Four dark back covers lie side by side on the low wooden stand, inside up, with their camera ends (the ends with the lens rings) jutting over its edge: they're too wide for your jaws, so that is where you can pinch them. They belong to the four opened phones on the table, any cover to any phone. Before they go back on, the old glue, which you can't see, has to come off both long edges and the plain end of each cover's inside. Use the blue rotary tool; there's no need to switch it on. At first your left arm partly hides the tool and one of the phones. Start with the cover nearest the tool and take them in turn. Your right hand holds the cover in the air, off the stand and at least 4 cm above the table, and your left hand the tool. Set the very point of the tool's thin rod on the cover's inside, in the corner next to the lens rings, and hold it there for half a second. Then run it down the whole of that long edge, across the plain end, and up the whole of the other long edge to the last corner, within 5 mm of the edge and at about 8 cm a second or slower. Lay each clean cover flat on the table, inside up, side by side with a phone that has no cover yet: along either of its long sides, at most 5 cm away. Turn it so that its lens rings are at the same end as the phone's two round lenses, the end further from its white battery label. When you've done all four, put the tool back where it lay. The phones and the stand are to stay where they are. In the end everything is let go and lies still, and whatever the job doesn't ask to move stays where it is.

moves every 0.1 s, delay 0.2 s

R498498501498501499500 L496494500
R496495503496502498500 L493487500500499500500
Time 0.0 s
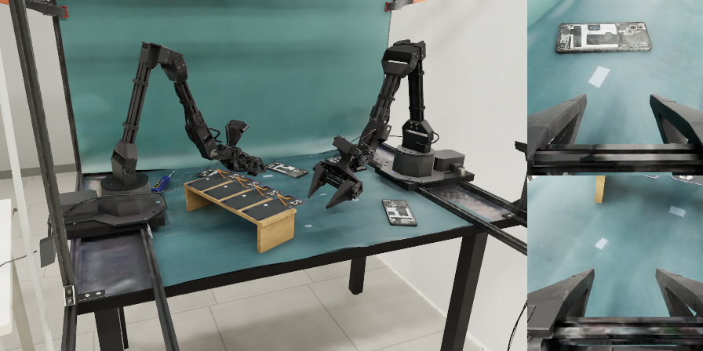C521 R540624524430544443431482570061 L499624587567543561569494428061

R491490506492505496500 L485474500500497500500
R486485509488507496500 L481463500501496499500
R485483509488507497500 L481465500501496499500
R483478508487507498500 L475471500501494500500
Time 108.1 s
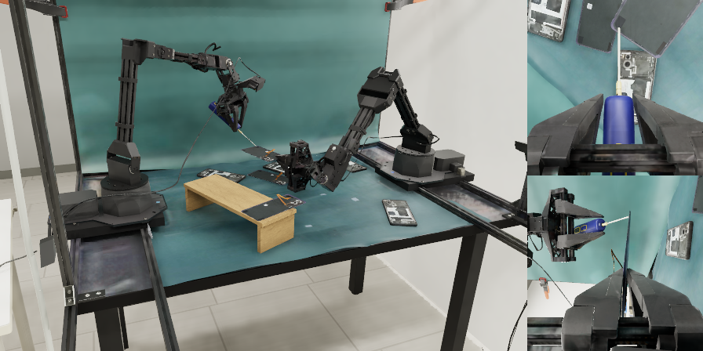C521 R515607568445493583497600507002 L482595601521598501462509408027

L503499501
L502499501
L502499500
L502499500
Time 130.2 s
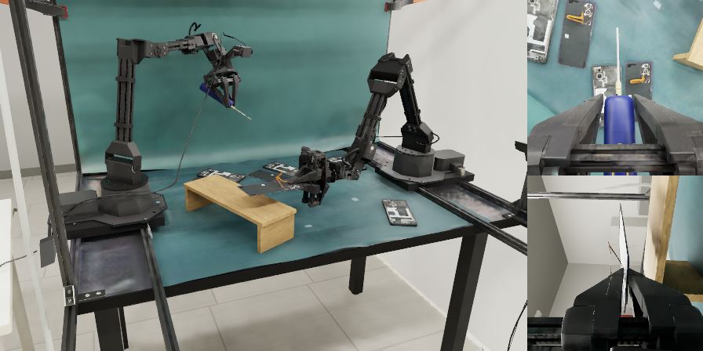C521 R517607514411495454495600498002 L475575594532591472455489412027

R499503531500523498499 L493505495497499502490
R500503532501524498499 L495503498
R500502532500524498499 L496502498
R499501531500524498499 L497501499
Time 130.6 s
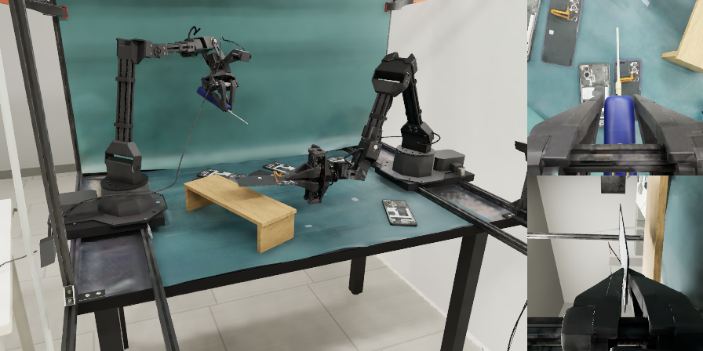C521 R516607526401496484496600501002 L473577592529590468455484412027

R498499530499524499499 L497501499
R498500530499523499499 L498500499
R498503530500523499499
R498506531500523498499
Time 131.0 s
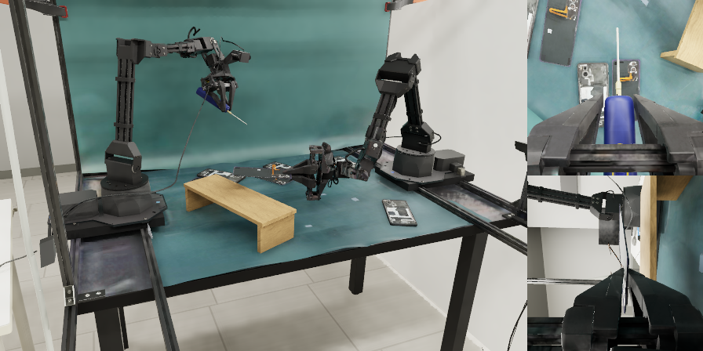C521 R515606535400497509497600501002 L473577592529590468456483412027

R498507530500523498499
R499509529500523497499
R499509530501524497499
R499509531501524498499 L502509497499500501490
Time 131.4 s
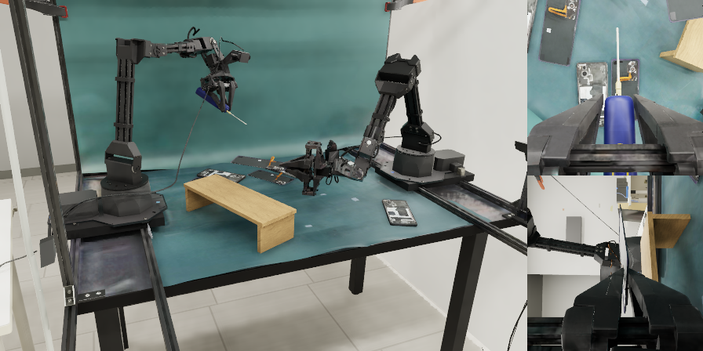C521 R514605545407498537498600500002 L472577592529590468456483412027

R498509532501524498499 L505517495
R497508533501523498499 L510528489
R497508532501521498499 L513534484499502502490
R497507526501517498499 L513529484
